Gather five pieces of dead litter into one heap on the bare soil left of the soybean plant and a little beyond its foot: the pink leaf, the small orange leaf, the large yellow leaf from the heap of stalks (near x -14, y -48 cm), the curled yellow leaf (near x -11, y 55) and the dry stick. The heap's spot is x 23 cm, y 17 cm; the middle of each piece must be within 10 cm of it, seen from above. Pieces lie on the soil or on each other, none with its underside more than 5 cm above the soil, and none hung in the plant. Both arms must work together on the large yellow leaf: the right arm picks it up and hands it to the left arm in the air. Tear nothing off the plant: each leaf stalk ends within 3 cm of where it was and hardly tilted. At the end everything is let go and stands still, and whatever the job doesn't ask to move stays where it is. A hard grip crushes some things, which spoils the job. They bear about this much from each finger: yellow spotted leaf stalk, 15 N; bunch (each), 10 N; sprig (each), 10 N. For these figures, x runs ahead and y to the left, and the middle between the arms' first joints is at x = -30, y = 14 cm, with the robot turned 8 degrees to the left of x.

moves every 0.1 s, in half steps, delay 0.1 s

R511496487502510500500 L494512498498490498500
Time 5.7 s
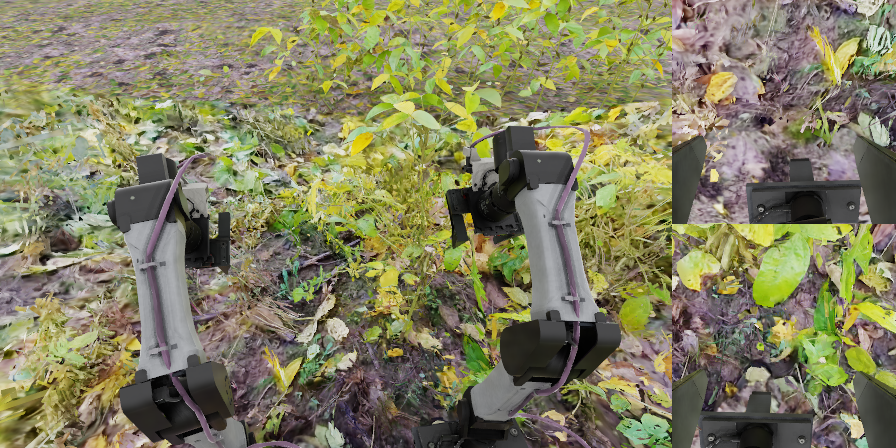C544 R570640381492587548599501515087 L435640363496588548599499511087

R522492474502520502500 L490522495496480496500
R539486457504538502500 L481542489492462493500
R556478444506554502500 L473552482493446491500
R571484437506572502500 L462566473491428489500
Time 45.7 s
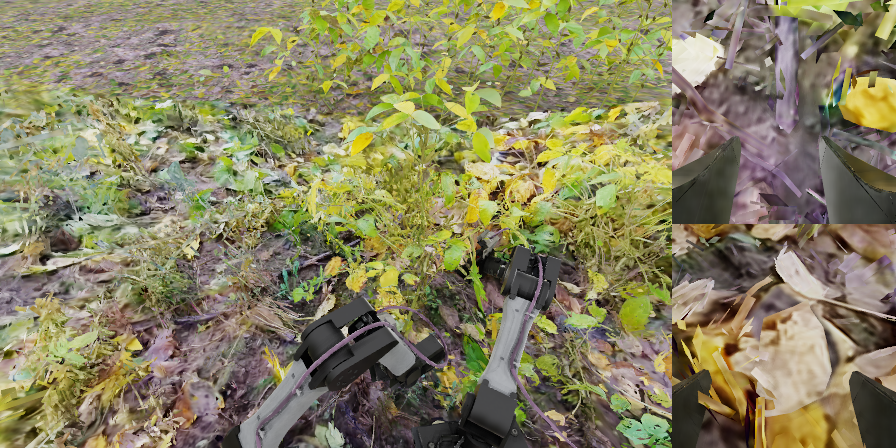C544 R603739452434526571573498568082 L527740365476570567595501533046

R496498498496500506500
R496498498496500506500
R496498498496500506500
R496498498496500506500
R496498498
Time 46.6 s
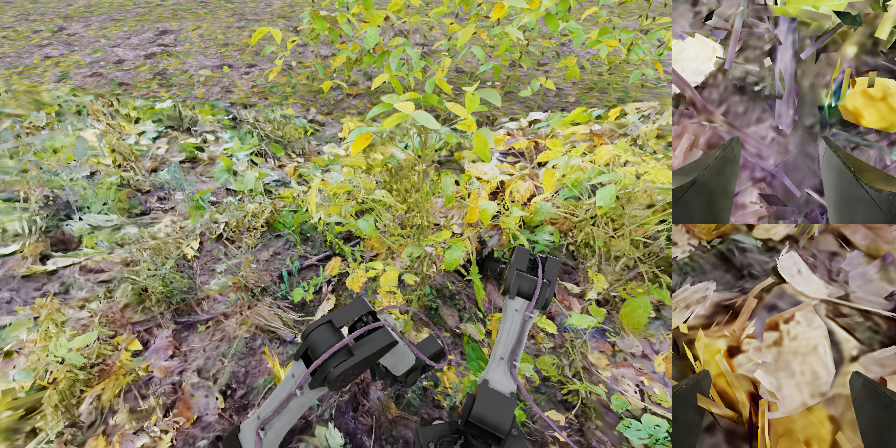C544 R602739452434526571574502568082 L527740365476570567595501533046

R500508504498500498500 L497506512
R499520508494502494500 L494514524
R499532512493502491500 L488522531498502504494
R501544512491504487500 L488524531498504506494
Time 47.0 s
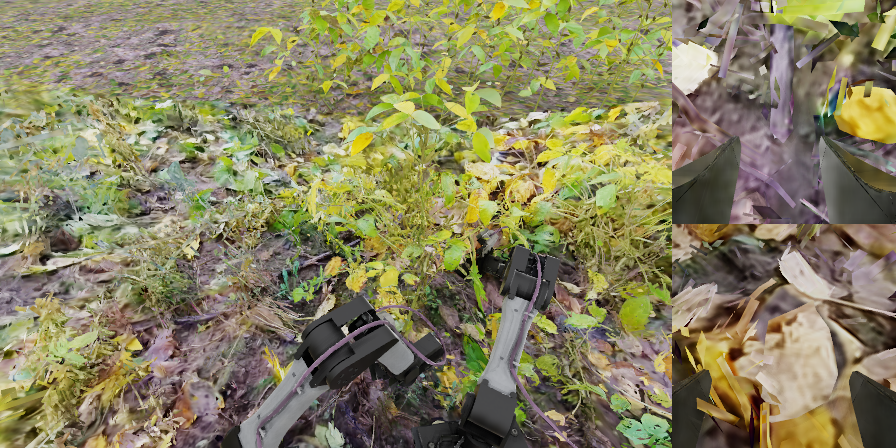C544 R601740453433527569573505568082 L526742368476570568594499534044

R507544511493506487500 L495518520496506506495
R514544507495508486500 L499514516496506506500
R518540505495508488500 L501510516496506504500
R518536507493508487500 L501514516496506502500
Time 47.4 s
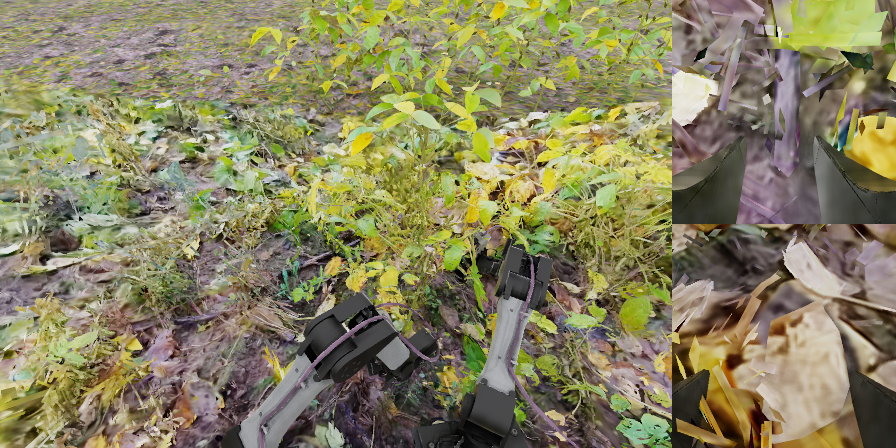C544 R599744455434532568573505569082 L525745372475569568594501534040

R520534505495508490500 L499514512496506502500
R520532503497508490500 L500520506496506502500
R522528500497508492500 L502522504496506502500
R522526498497508492500 L500526504494504502500
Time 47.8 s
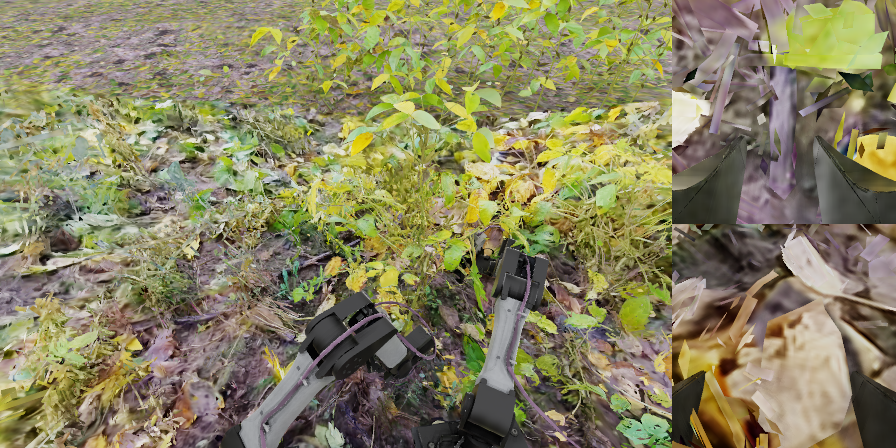C544 R598746456434533567573504569082 L524747374476569569594500534040

R522524498497508492500 L500524504494504502500
R522524496497508492500 L498524500494504504500
R522526496497508492500 L494522494492504503500
R522526496497508492500 L493526489492504503500
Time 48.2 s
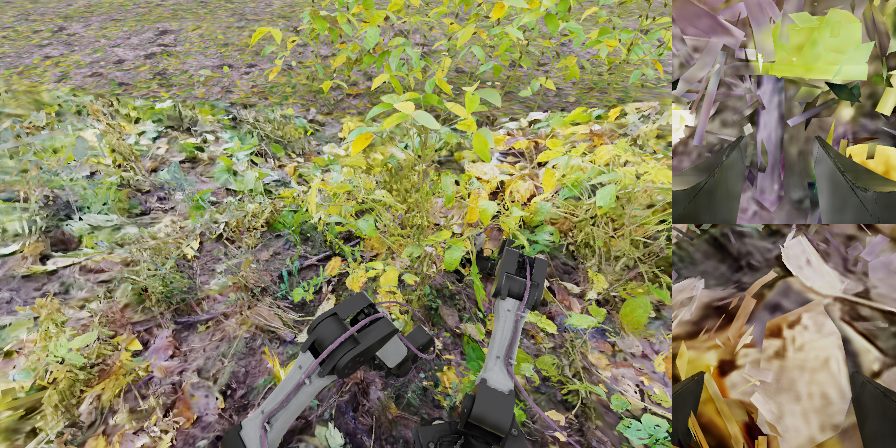C544 R598746456434534567573504569082 L526747376476568570594499534039

R520526496496508494500 L491528487490504503500
R520526496496508496500 L491526487490504505500
R518524495496508496500 L491526487490504503500
R518524495496508496494 L491526487490504503494
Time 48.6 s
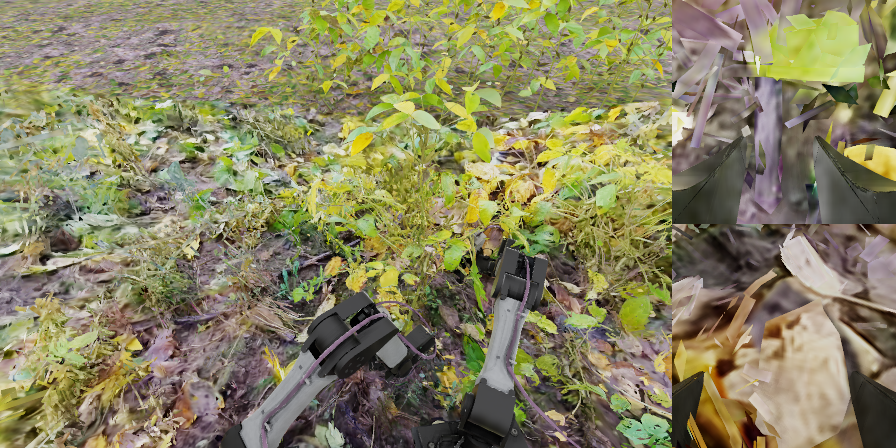C544 R598746456434533567572503569082 L526747376476567570594499533039

R519524493496508496494 L491528485490504503494
R519524491494508496488 L489528485490504503488
R515522491494506498488 L489528483488504503488
R513522489494506500488 L489528483488504505488
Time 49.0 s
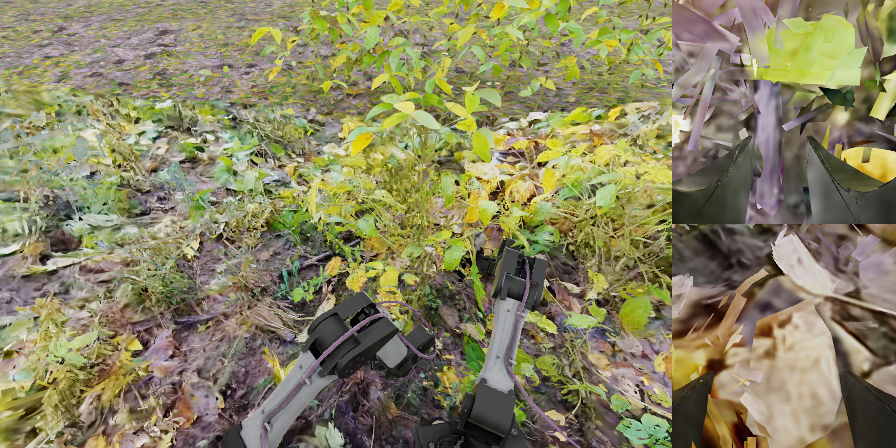C544 R600747457436535569574500568067 L526747377476566571594498533025

R507520486494504502488 L487526481486504505488
R503520486492502503488 L489526481486504503488
R499520486492502503488 L493526481486504501490
R501518490494502502488 L496526480486504501494
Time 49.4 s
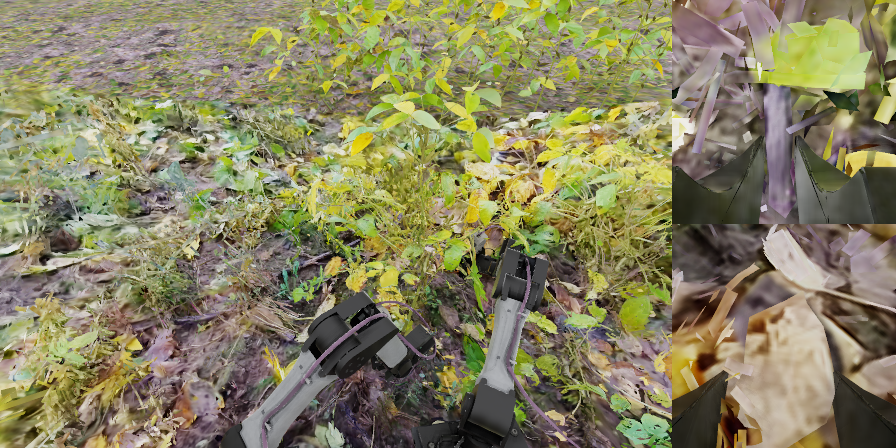C544 R600747457437535569574500567058 L525747377475566571594499534017

R501520488494502502494 L494526479486504501494
R501518488494502502494 L494526479486504501494
R501518488494502502494 L495524482488504501504
R501518488494502502504 L493524481488504501500
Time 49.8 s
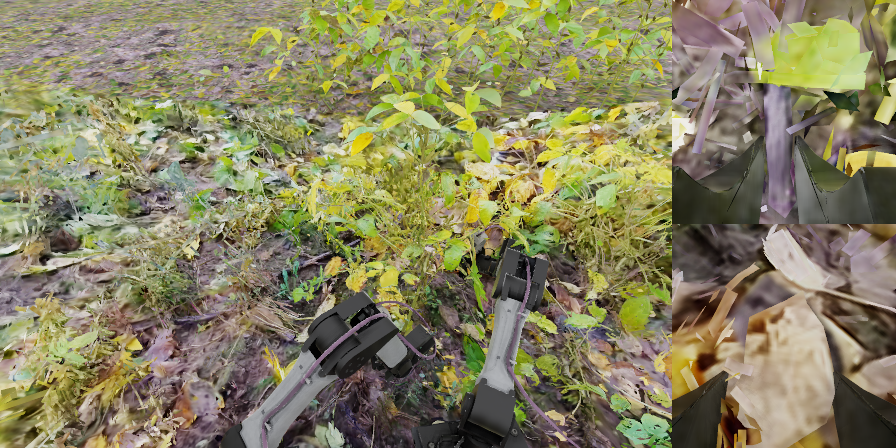C544 R600747457437535569574500567058 L525747377475566571594499534017

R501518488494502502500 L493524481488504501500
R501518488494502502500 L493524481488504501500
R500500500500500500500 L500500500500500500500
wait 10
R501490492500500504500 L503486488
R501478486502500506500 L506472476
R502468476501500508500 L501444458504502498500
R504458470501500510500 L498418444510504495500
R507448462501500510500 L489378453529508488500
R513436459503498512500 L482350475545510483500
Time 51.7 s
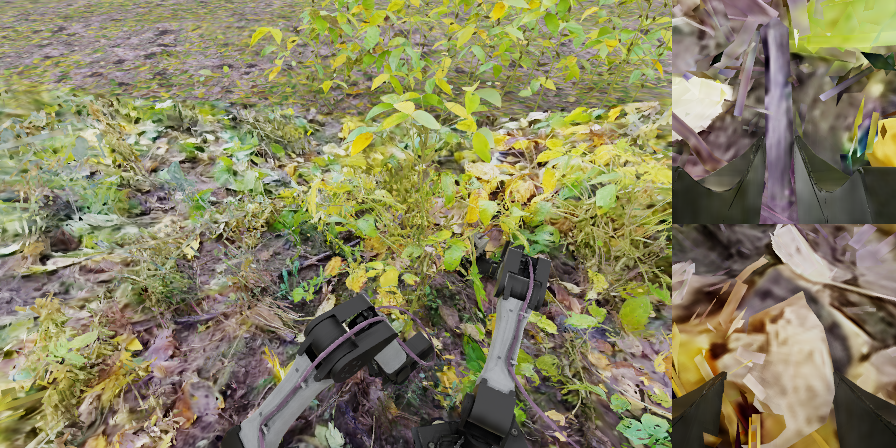C544 R601747453437533570575501567058 L522742368477566571595500531017

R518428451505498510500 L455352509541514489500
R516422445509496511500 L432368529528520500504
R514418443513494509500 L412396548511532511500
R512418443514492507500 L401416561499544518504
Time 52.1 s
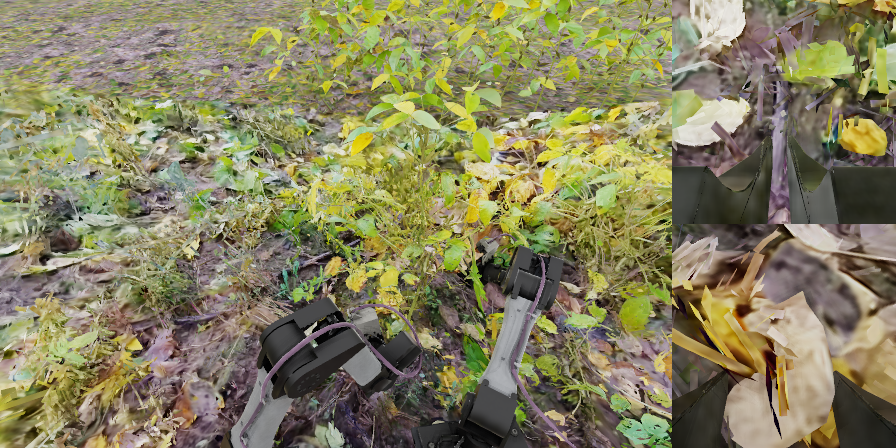C544 R605744444439533572577506563058 L515722372490554583596483523006

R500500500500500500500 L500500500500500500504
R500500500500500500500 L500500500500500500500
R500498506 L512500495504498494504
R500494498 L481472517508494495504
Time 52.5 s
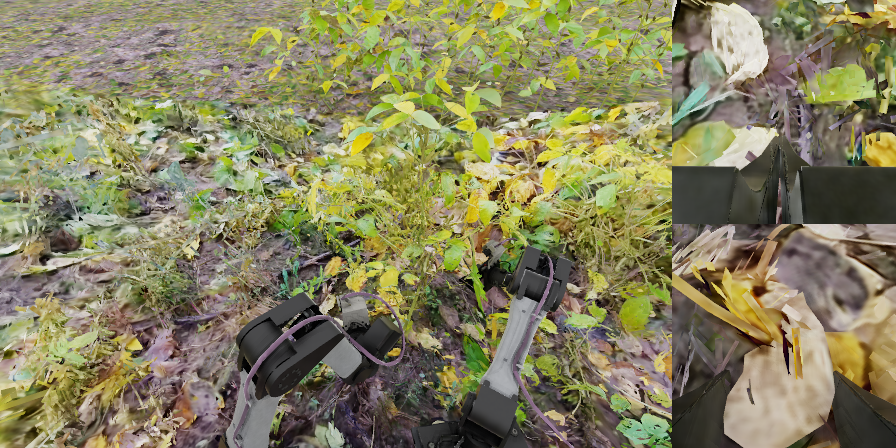C544 R605743441438532572577507564058 L510722374492557582597486519000

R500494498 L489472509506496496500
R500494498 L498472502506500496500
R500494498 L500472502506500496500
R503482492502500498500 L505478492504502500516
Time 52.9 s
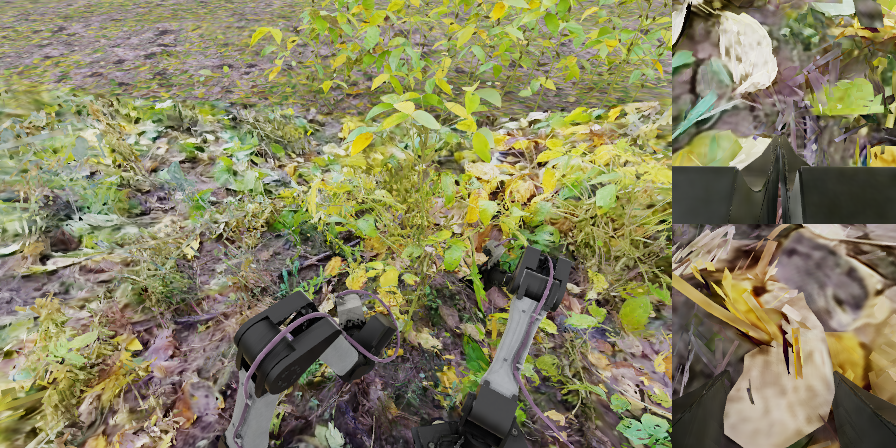C544 R605743441438532572577507563058 L509722375491557582597485520000

R503470488506498498500 L513486483500504506516
R505460482508496499500 L516502471493504512528
R506448476510494501500 L526504468493504512518
R510440475512494499500 L538498477498504506526
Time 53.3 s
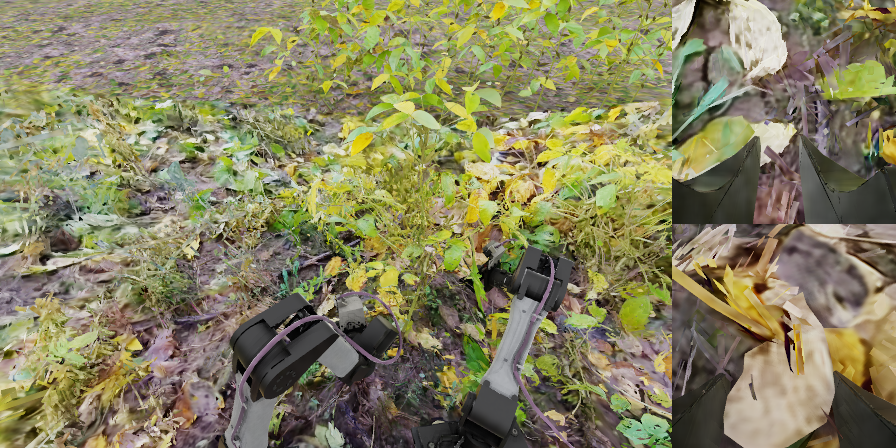C544 R606743440438532572577506563058 L509722370490560579598493518033

R512430475514494499500 L536500479498502506517
R516422469514496497500 L530508476495502508525
R521412465516496497500 L528514474495500510516
R527408460515500493500 L521510484498500506509
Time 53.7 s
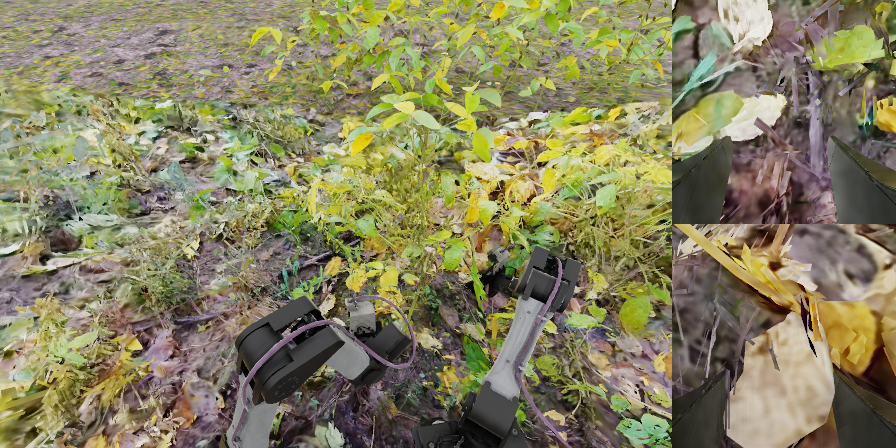C544 R608742432439534572578510561058 L514723365490564577599499514064

R527404460517500491500 L516504495
R527398464517500487500 L510500503
R527396466519502487500 L508500503
R525402464517504485500 L508500503
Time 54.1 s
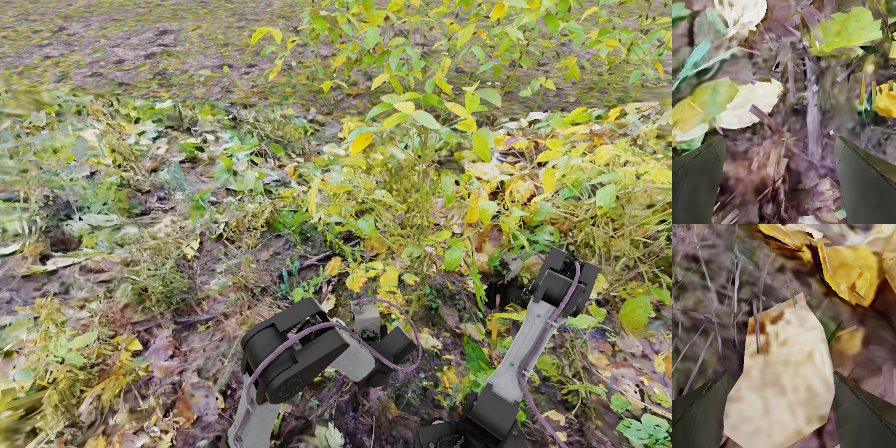C544 R613739421444537574582511556058 L515724365490564576599499514065

R523406460515506487500 L508500503
R522412449511512485500 L506502500
R523416440507516484500
R521420433503522482500
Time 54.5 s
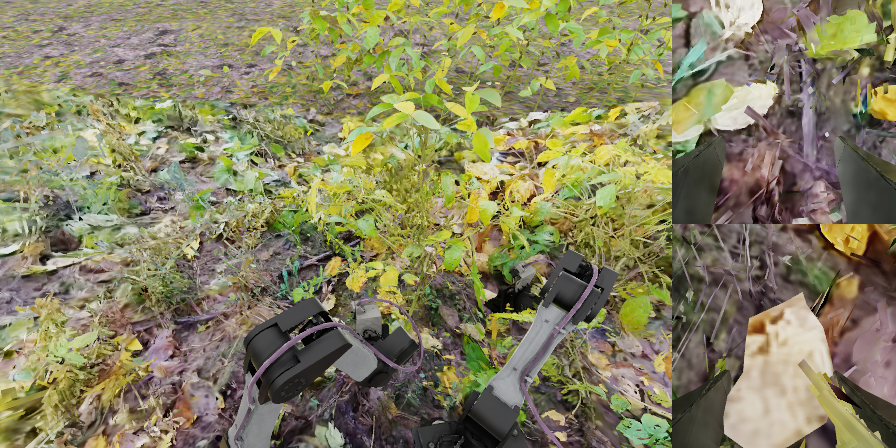C544 R617735409454543578588511546058 L516724365489563577599499514065

R523424432501526482500
R513430429497530484500
R507438428495536486500
R497442436491538487500
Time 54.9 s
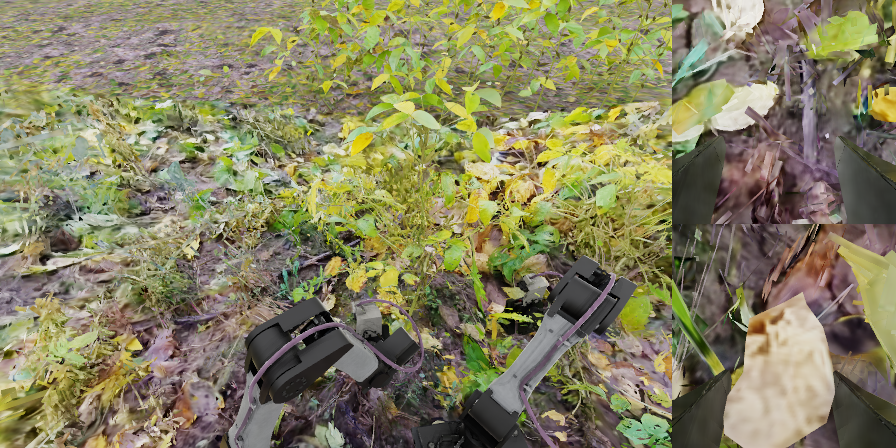C544 R620732393473553581596506528058 L516724365489563577599499515065

R489448439489542491500
R482452447488544493500
R478456450488546495500
R471460456488546497500
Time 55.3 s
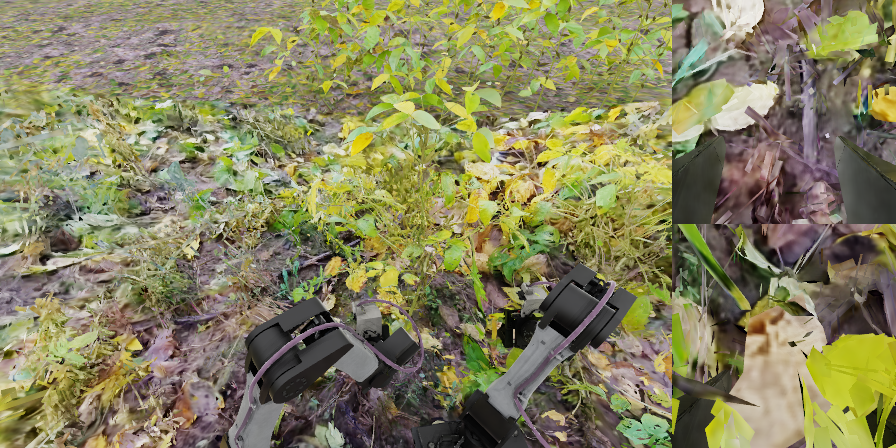C544 R617730379495564577600504503058 L516724365489563577599499515065

R469460462488546495500
R470462472492540495500
R477464480494536494500
R488466495502522496500
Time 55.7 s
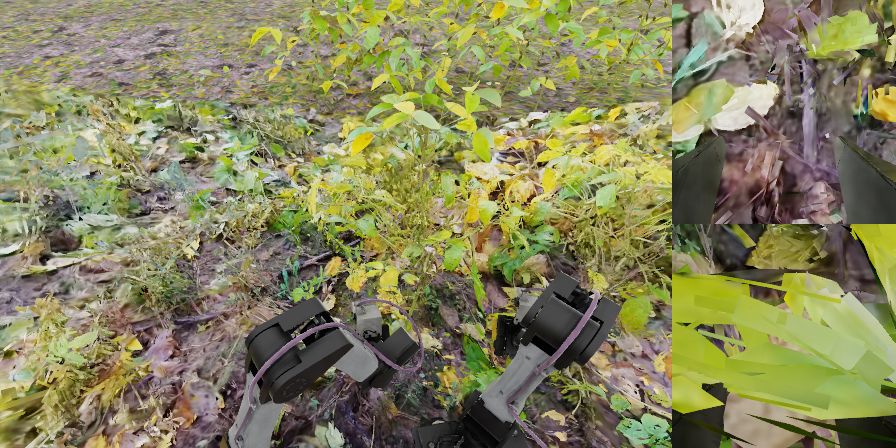C544 R612729370513573567598501480058 L516724365489563577599499515065

R493468508506510496500
R495470516510502497500
R491470519512496497500
R488470521512494497500
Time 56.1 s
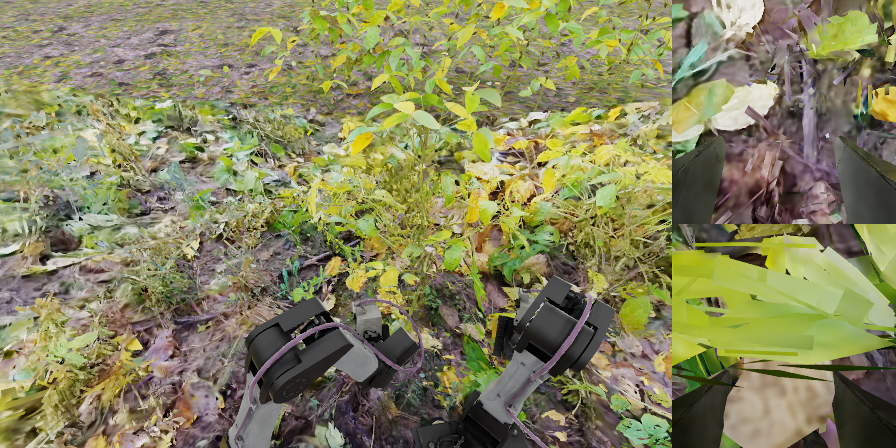C544 R612729368518575564596501473058 L516724365489563577599499515065

R488470521512494497500
R492472521512494497500
R495480516508494499500
R493490512506494500500
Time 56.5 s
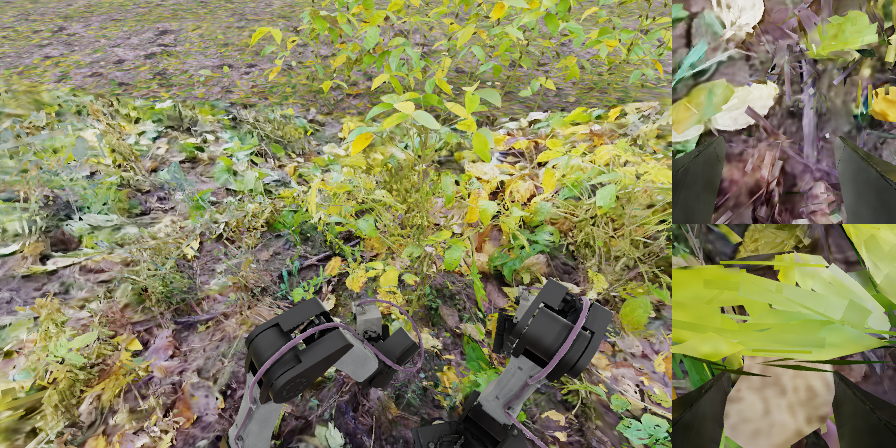C544 R612726370519572566596499473058 L516724365489563577599499515065

R493494508504494500500
R494496506
R498496504
hold
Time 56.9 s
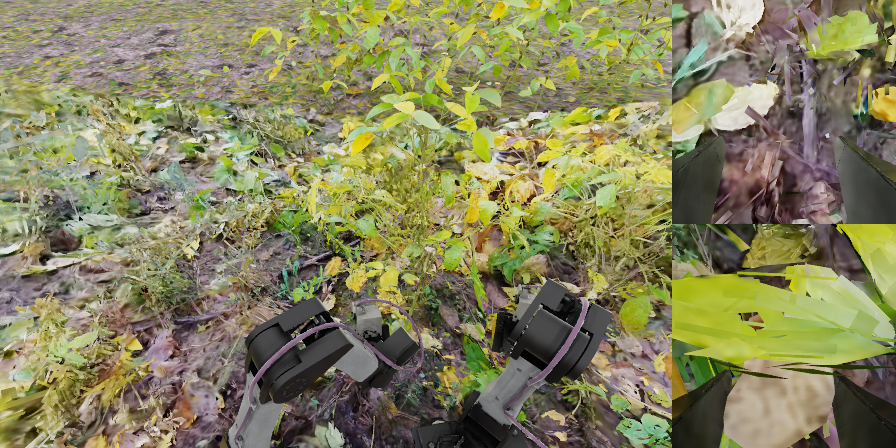C544 R611725371518571568597500474058 L516724365489563577599499515065

hold
hold
hold
L508516501490498499494
L516534501480498497494
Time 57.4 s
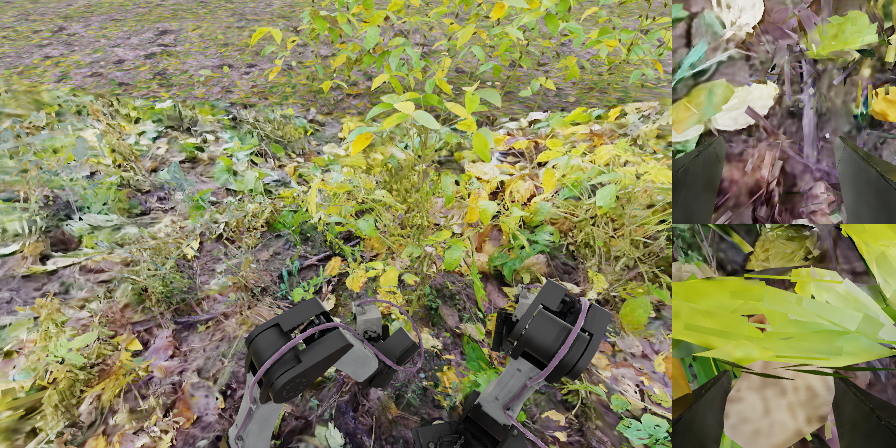C544 R611725371517571568597501475058 L516724365488564576599501515063

L526552504472498494488
L530558502469498490491
L526560506467496489488
L524554506467494487493
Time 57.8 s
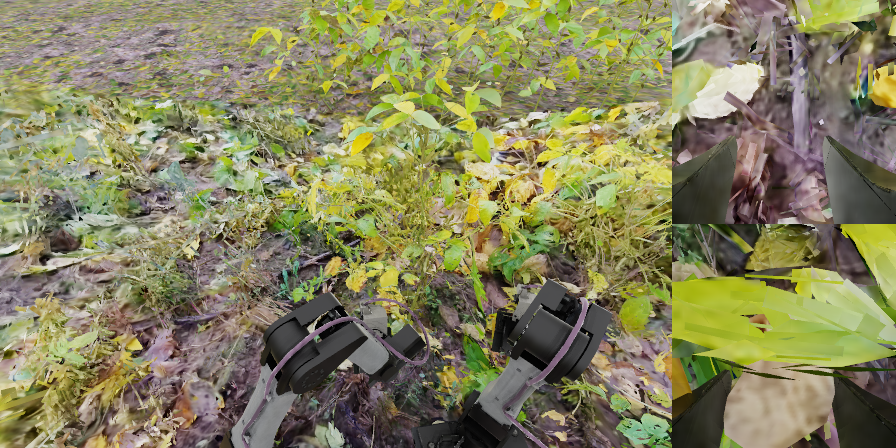C544 R611725371517571568597500475058 L520733365488574566599503514048

L518538505475494488500
L511532509479496488500
L505528512481496491500
L501530516481496493500
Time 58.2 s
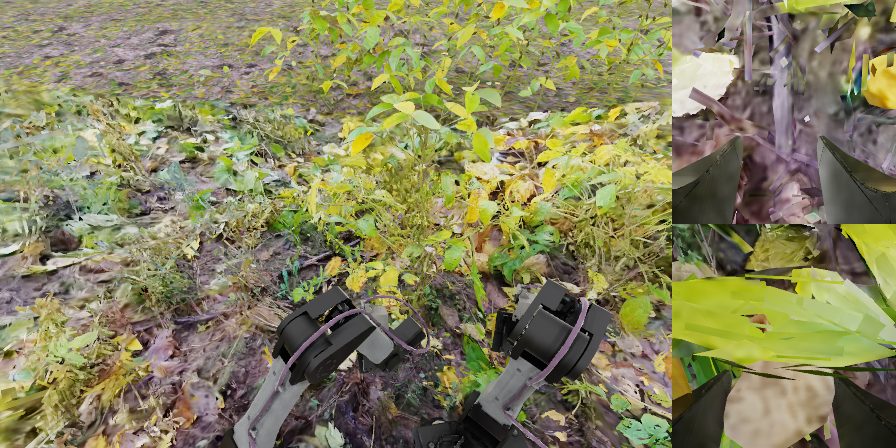C544 R611725371517571568597500475058 L523739366490582556599501515044

L497528514484498495500
L499524514486500495500
L497524514486500495500
L495524518486500497500
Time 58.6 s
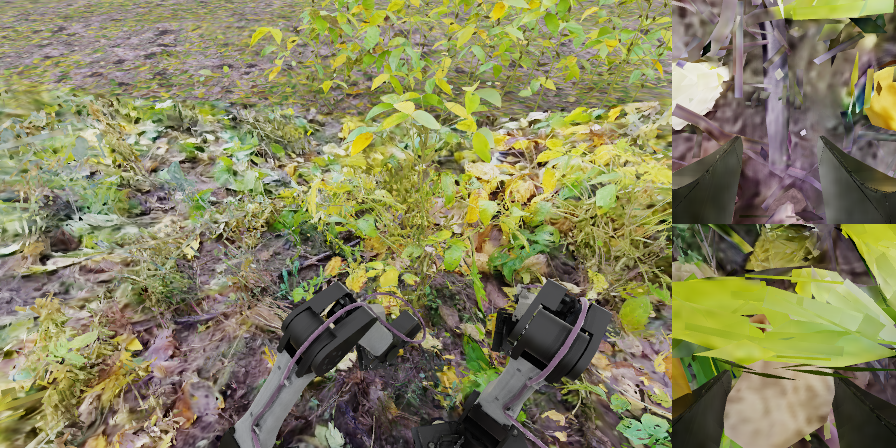C544 R611725371517571568597500475058 L523743368491586550599500517044

L493526516486500497500
L493526516488502497500
L495520512490502497500
L495514510494502498500
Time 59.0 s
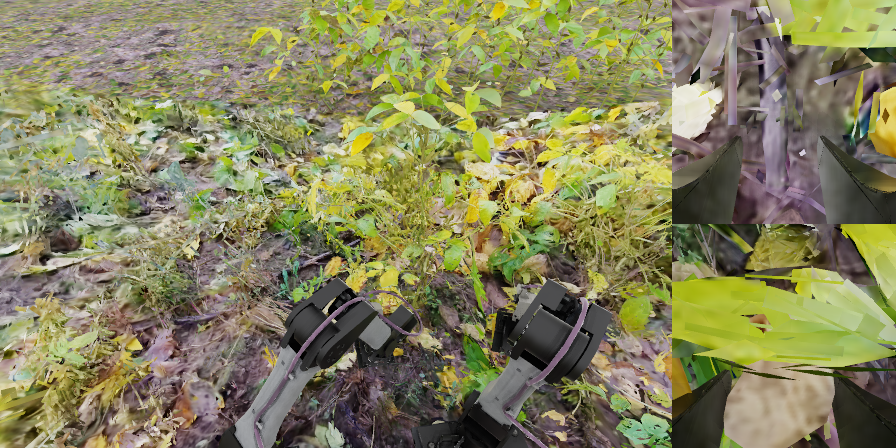C544 R611725371517571568597500475058 L522747370492589545599501517044

L495510508
L493510508
L493514508496500500494
L493514508498500500494
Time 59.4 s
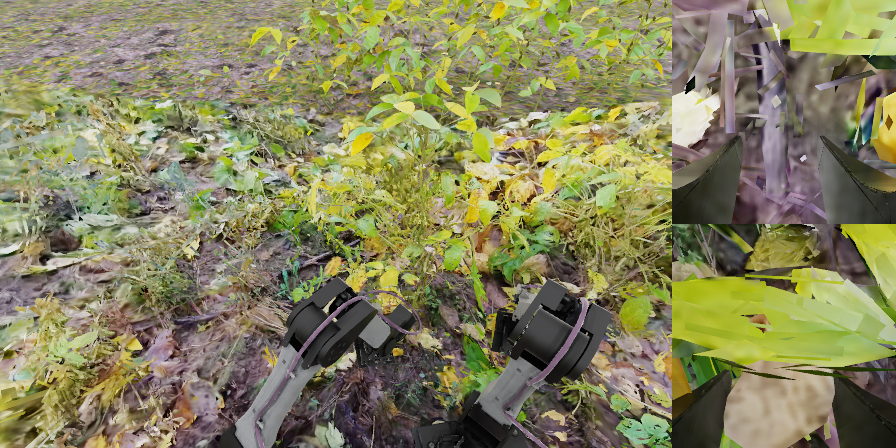C544 R611725371517571568597500475058 L523748370492589545599501516042

L492514505498500500488
L490512505496500500490
L490512505496498500494
L492510505
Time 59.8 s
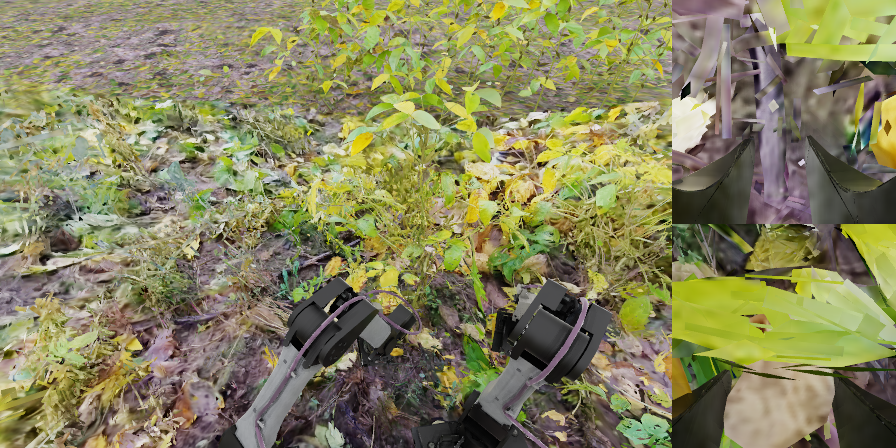C544 R611725371517571568597500475058 L523748371492589545599501516029

L490510503
L490508501
L490512501
L490512501
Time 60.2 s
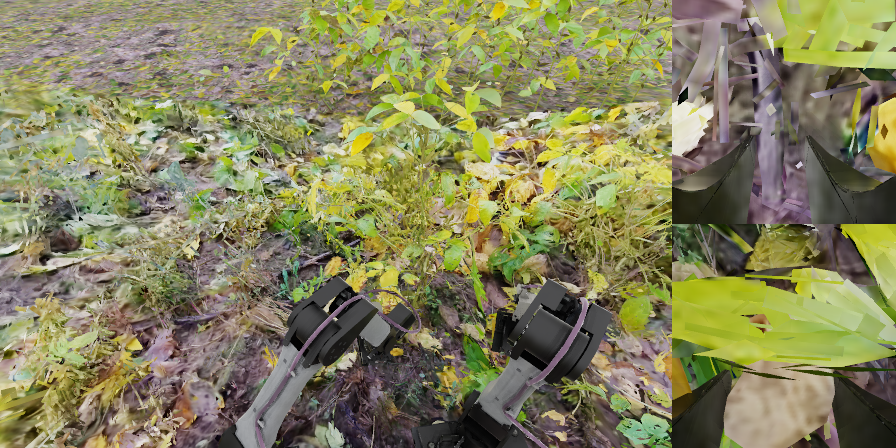C544 R611725371517571568597500475058 L523748371493589544599500516029

L490512501498500502494
L490510501498500502494
L490510499498500502488
L490510499498498500488
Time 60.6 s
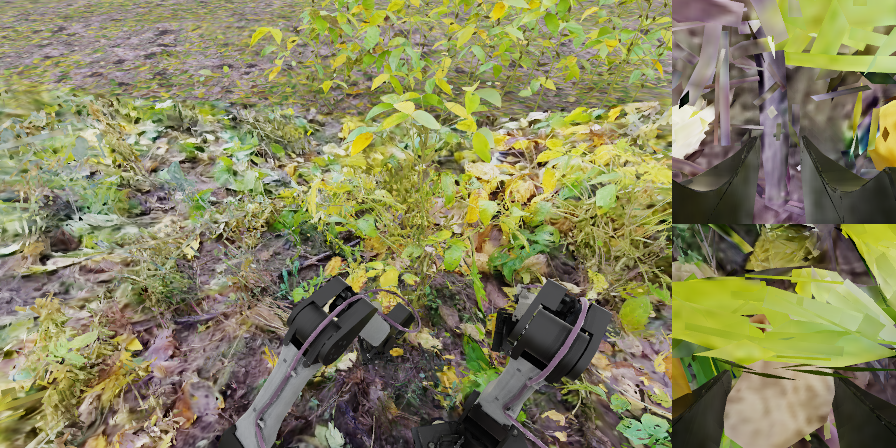C544 R611725371517571568597500475058 L523748371493589544599500516020

L492510499500498500489
L492508497500498500491
L492508497500498500494
L492508497500498500494
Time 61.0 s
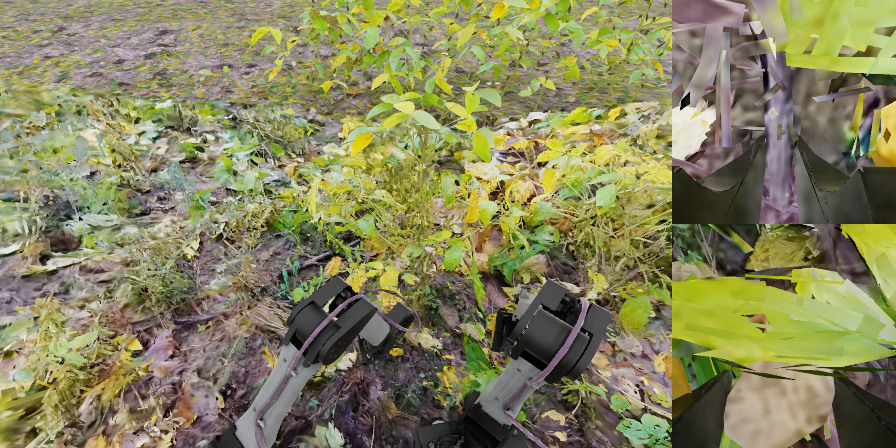C544 R611725371517571568597500475058 L523748372493590544599500516017

L492510497498498500504
L492510497
L492508497
L492506497
L500500500500500500500
hold
L500498500
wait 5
L498484496502500500500
L497470492506500500500
L495456488510500501500
L491442483512502503500
L487430489518504501500
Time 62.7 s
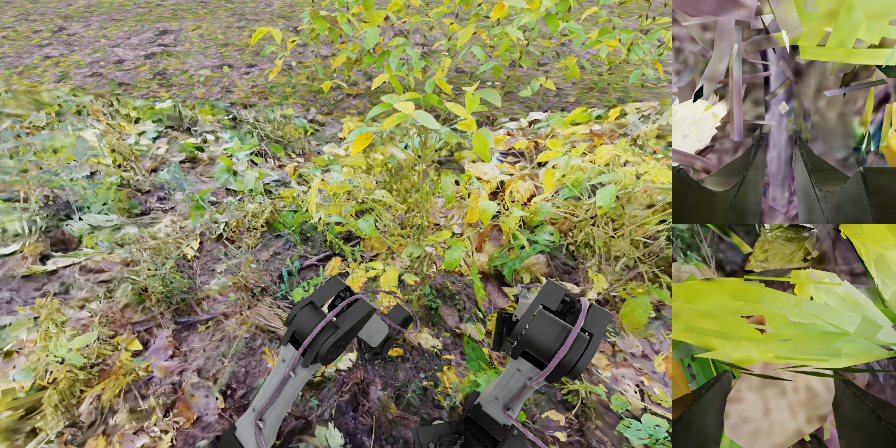C544 R611725371517571568597500475058 L520747370491589544599502516017

L486424493522508500500
L464422495530518500500
L446424498534526501500
L424432502534532505500
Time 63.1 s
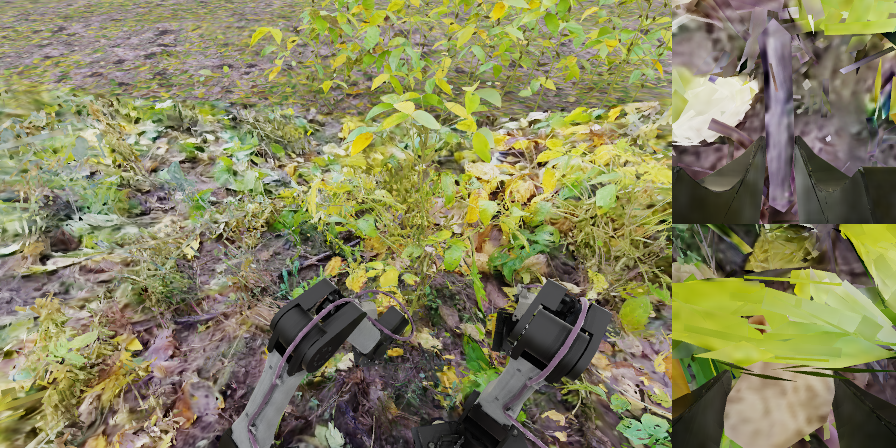C544 R611725371517571568597500475058 L516739368497583555600498509017

L415440512529536508500
L397452536525542510500
L392462552519548507500
L397470564514556507500
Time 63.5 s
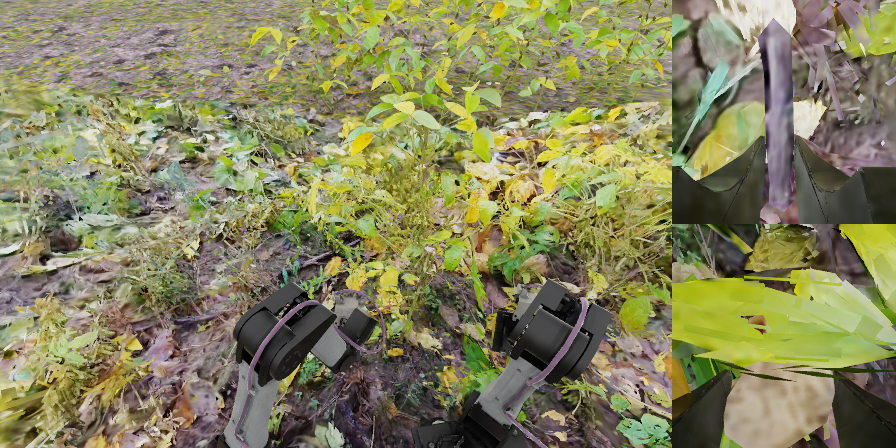C544 R611725371517571568597500475058 L500733375506573568600496495017

L411476570510562507500
L442476582508566505500
L465478594508566501500
L496480612508560499500
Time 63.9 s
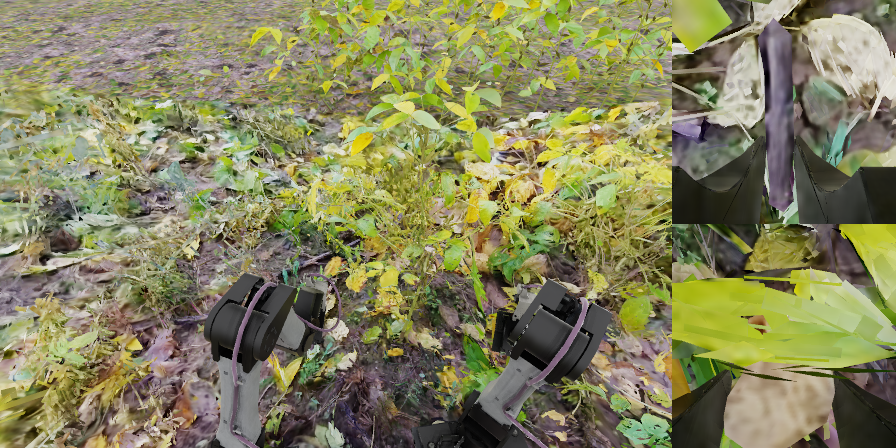C544 R611725371517571568597500475058 L482731389518572567597500475017

L510488613504554498500
L521488616504548498500
L523486620504542498500
L528492608506532496500
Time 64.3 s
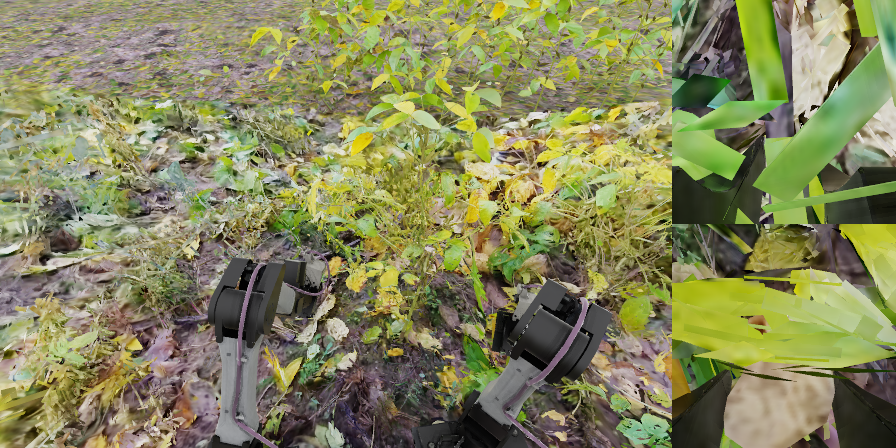C544 R611725371517571568597500475058 L481733409531574560589499455017

L531502593506526496500
L537516567504518496500
L538526553502512496500
L537524539502508496500
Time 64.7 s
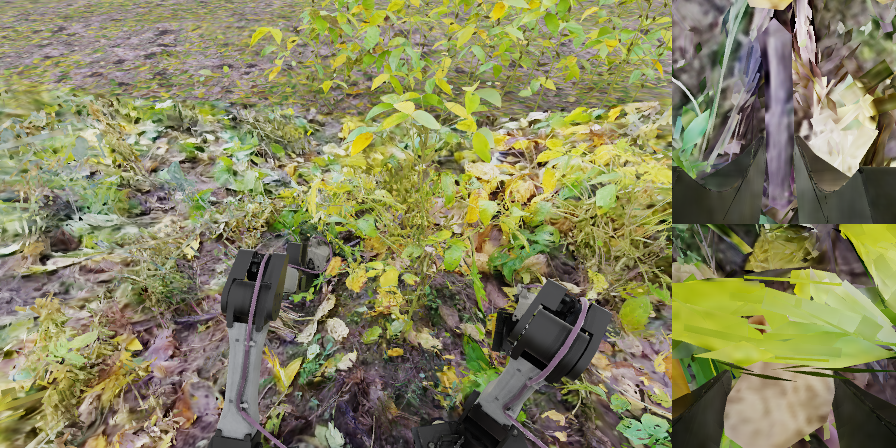C544 R611725371517571568597500475058 L484737423535573558586500449017

L536518531502508496500
L536512527502506496500
L538508527502506496500
L535506517502506498500
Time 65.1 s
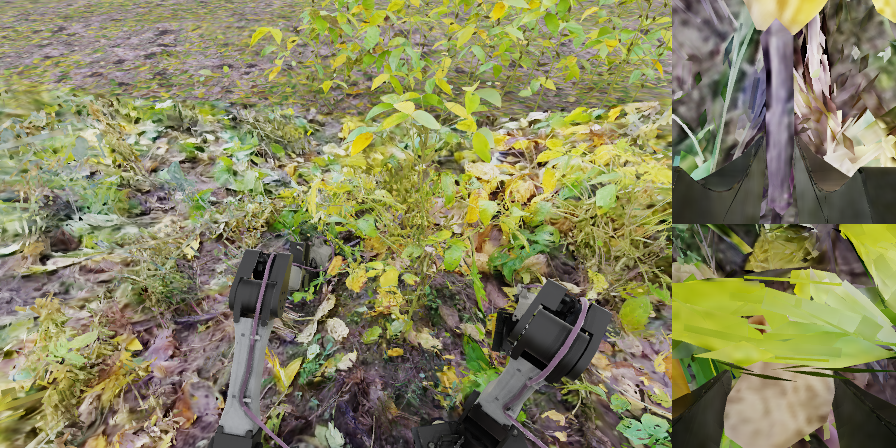C544 R611725371517571568597500475058 L486741428536572559585500448017

L530506504
L524506496498504498526
L525504494498504498526
L522502496500504498517
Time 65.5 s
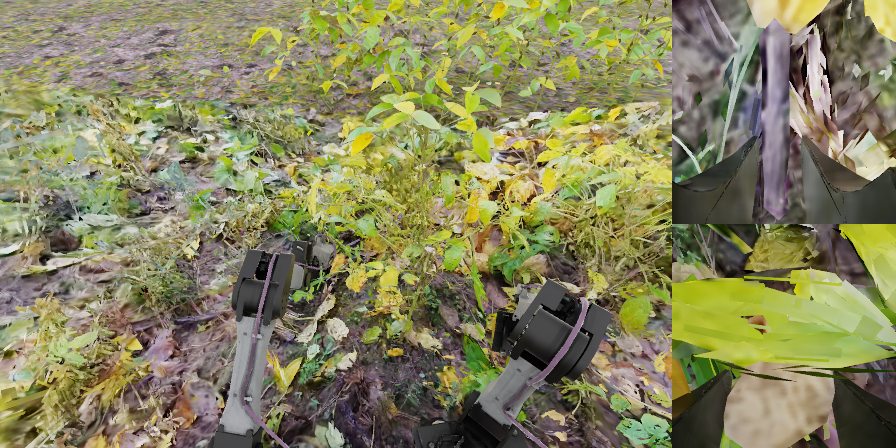C544 R611725371517571568597500475058 L487743428536573558585500447042

L520490499
L516488501
L510490503
L504490504
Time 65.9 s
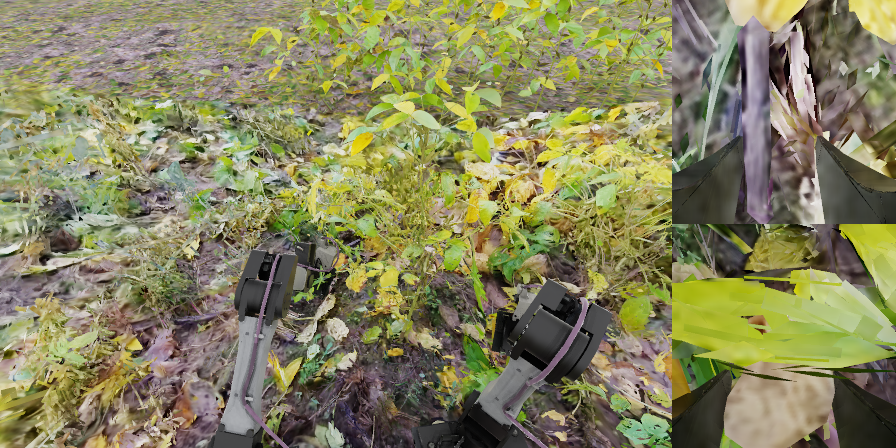C544 R611725371517571568597500475058 L489743428537573557584499446042

L504490504
L504490504
L502492502
L502492502
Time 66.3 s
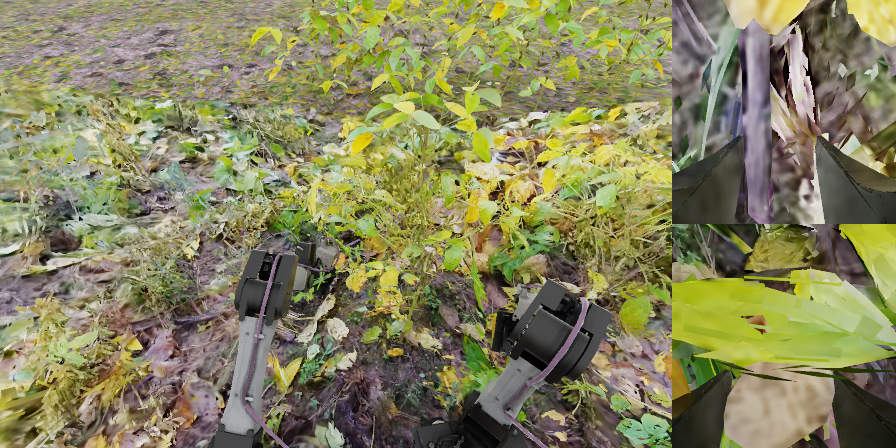C544 R611725371517571568597500475058 L489743428537573558584500446042

L502492502
L502492502
L502494502
L502494502
L500494502
L500494502
L500494502
L500494502
L500494502
L500494502
L500494502
L500494502
L500494502
L500496500
hold
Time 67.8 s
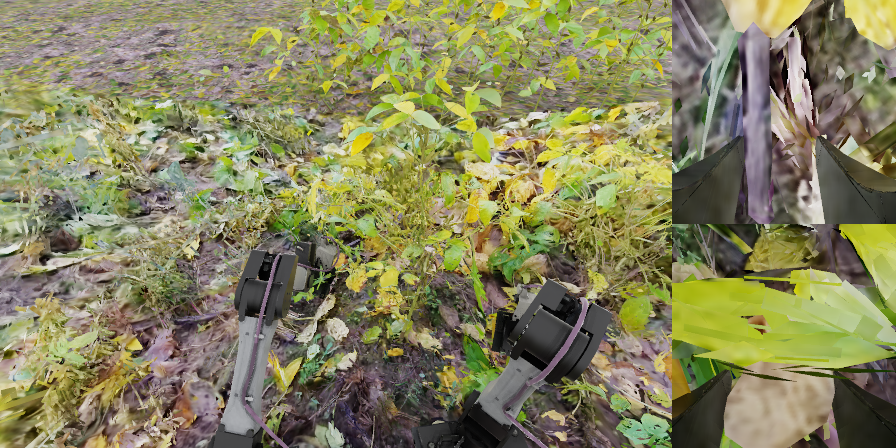C544 R611725371517571568597500475058 L490742428538572558584499446042

hold
hold
hold
L491490487498500500512
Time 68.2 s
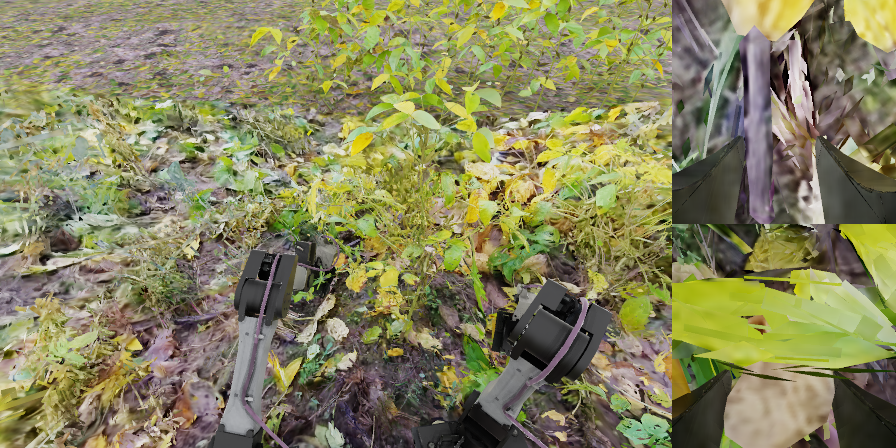C544 R611725371517571568597500475058 L490742429538572558584499446042

L484476475498500500512
L470460450500500500519
L459452429500500500513
L459458401500494500513
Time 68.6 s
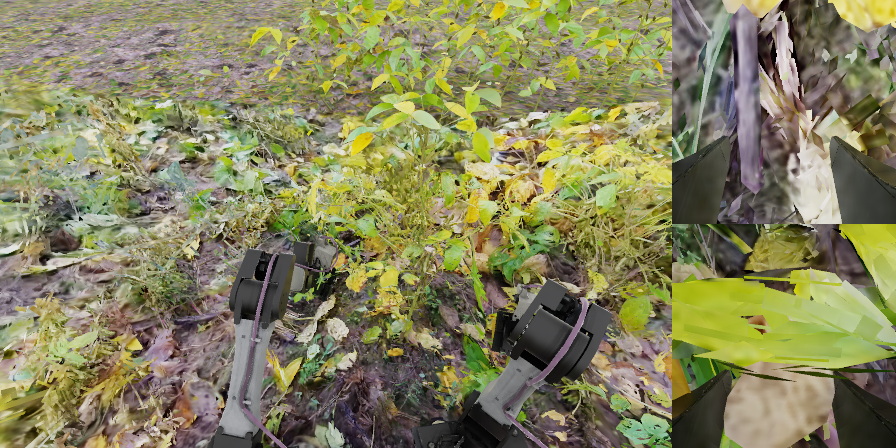C544 R611725371517571568597500475058 L488736421539572558584498446066

L465466383500490502506
L498480363500482500500
L525492357500474498500
L553500356498468496500
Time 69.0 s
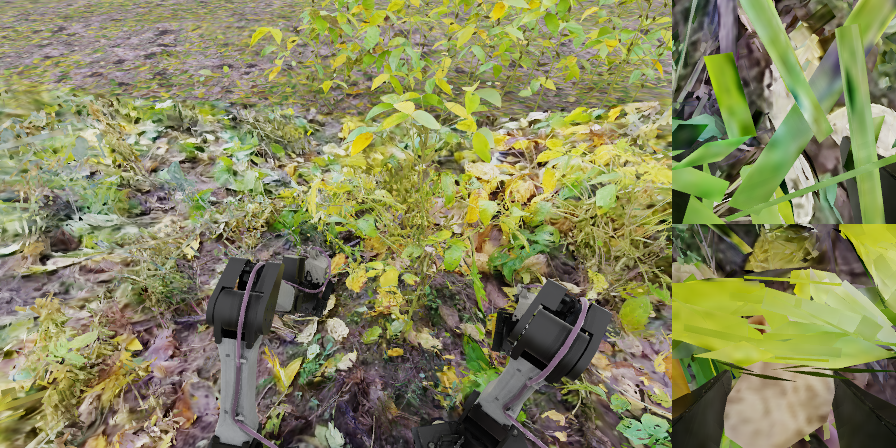C544 R611725371517571568597500475058 L487727401537567564586500450071

L561506356498460494500
L564510368502456496500
L565514379504452498500
L572520395506452500500
